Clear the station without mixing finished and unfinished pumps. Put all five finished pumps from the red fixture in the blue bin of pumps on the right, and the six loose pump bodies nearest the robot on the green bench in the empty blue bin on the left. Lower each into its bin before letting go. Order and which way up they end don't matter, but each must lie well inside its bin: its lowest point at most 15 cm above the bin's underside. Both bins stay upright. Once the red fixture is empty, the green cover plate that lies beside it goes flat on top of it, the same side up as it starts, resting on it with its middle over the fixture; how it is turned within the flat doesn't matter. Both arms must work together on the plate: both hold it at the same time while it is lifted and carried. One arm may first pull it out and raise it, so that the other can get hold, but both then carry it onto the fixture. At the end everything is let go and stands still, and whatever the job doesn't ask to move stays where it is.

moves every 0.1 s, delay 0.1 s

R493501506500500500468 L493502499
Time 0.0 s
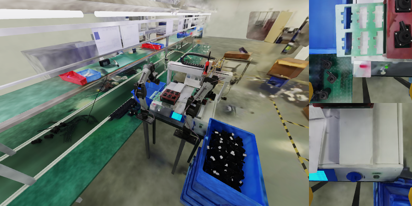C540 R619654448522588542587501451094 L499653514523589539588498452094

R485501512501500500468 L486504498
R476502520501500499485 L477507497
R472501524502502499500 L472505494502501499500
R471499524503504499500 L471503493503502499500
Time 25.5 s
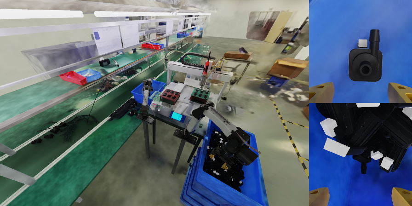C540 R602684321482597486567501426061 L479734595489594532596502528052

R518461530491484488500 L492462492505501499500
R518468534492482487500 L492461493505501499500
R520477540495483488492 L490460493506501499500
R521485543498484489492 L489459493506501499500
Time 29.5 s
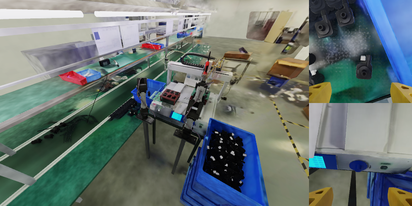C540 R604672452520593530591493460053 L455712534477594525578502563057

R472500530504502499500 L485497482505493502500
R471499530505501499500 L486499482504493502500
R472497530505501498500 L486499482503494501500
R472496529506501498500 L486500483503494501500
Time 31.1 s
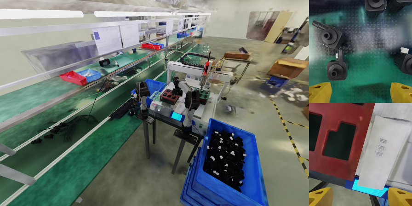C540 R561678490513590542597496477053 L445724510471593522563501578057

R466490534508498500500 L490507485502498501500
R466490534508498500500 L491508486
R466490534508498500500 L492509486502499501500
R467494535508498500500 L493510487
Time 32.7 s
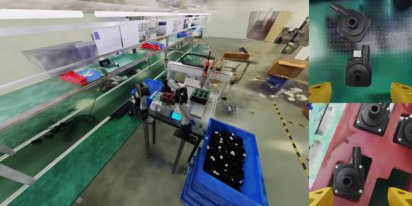C540 R536686516509587549599498486053 L440737500469592522558500581057

R490496509504501500500 L499505498
R492495506504502500500 L499504497
R493493505504502500500 L499502498
R494492505504502500500 L499502498
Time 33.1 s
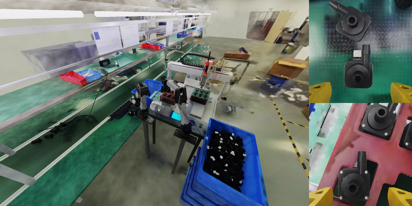C540 R535687518509587549599498486053 L440738500469592522558500581057

R495491505504501500500 L499501498
R495491505504501500500 L499501498
R495491505504501500500 L499501499
R495493504503501500500
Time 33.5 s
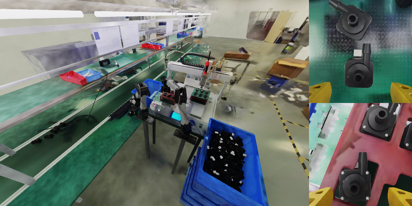C540 R534686518509586550599498485053 L440738500469592522558500581057

R497496503
R499499502
hold
hold
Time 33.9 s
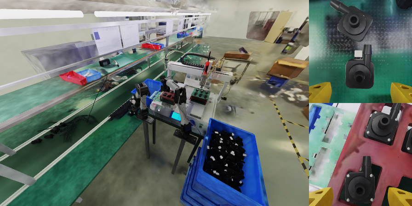C540 R533685519509585552599499485053 L440738500468592522558500582057

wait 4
R500507499 L499511500500501499500
R499512498500501500500 L498520499500502499500
R499515497 L501522496498503499500
R501517494 L503520495498503499500
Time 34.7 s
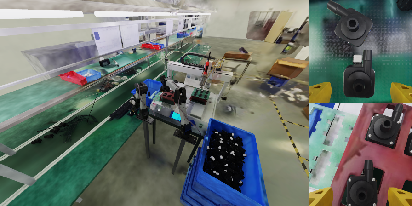C540 R533688520509585552599499484053 L439743500469592523559500581057

R501515495 L502516499
R502514494 L502515498
R502509494 L502512498
R502505495 L501510499
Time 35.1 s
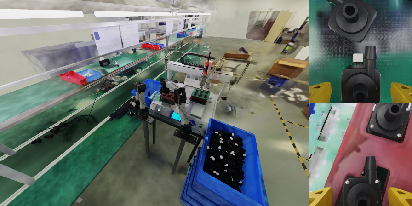C540 R533693520510585551599499484053 L439748500469592524560500580057

R501503495 L501509500
R502503495 L501509499
R502505493 L501509499
R502506492 L501507499
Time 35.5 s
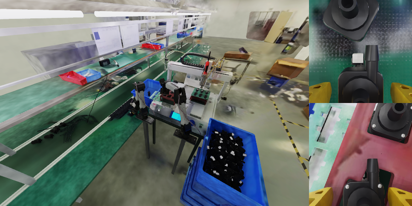C540 R533694521509584553599499483053 L439751500469592524560500580057

R503506492 L501504499
R502505492
R502505491
R502505491
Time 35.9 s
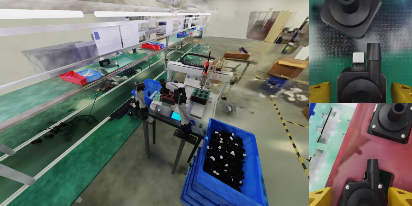C540 R532694521509584553599500483053 L439752499469592523560500580057

R502505491
R502505492
R502505494
R501505495
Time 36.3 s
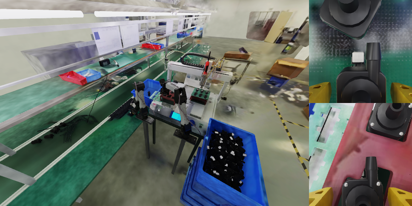C540 R533694520510584554599500483053 L439752499469592523560500580057

R501505496
R501505496498500499476 L500500500500500500470
R501505496498500499476 L500500500500500500470
R500505497498500500488 L500500501500500500486
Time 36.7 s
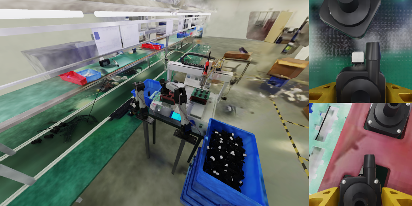C540 R533694519510584553598499483040 L440752499469592523560500580041

R499505499498499500490 L500500500500500500488
R499505499498499500490 L500500501500500500488
R499504499499499500490 L500500500500500500488
R498493502 L500490500
R498483503 L500480500
R498465505 L498460504
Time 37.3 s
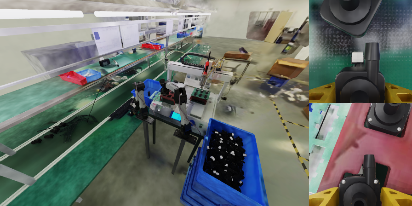C540 R533694518510586551599498484039 L441752496472594519560502580040

R499448509503500501490 L494444512505500503490
R499434507506500502490 L490434519508500504490
R500428505508500503490 L488431521509500505490
R500447506508501502490 L490451518508500504490
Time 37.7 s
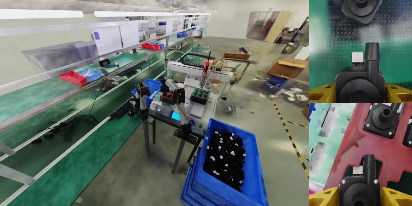C540 R533681517511588547599496484040 L442735496473595517560503580040

R499468508508501502490 L491471515507500504490
R499483510507501502490 L494486510504500502490
R499487508506501501490 L496489507503500502490
R499484508507501501490 L496489508503500502490
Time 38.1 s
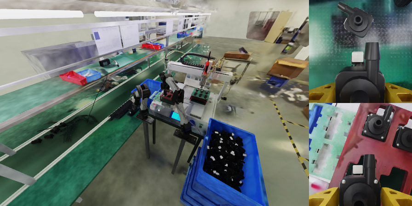C540 R533677517511588546599496484040 L440731498471594521560501580040

R500482508507501502490 L496489508503500502490
R500484506506501501490 L496490508503500502490
R501490504504501500490 L497492506503500502490
R502497502 L498496503
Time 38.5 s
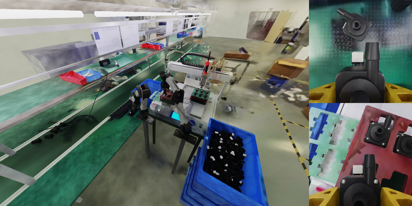C540 R532673519509586551599499484040 L440729499470593522560500580040

R502502501 L499498501
hold
hold
hold
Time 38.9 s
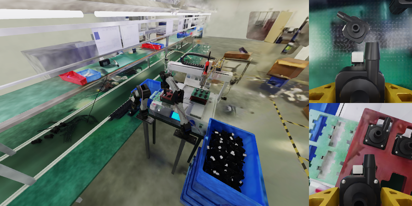C540 R533673519510585551599498483040 L439728500470593523560499580040

hold
R502498496 L500498501
R504497493 L500497503
R513492480498502501490 L501493507500502500490
R521477469500504502490 L502489512500504500490
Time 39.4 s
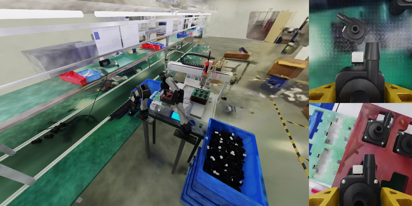C540 R533679518512587547598495483040 L439727500470592523560499580040

R525466461501505504490 L504488515500506500490
R527467462502505504490 L506487517500507500490
R530473464501506504490 L507489516499507500490
R530479465500506504490 L507490516499507499490
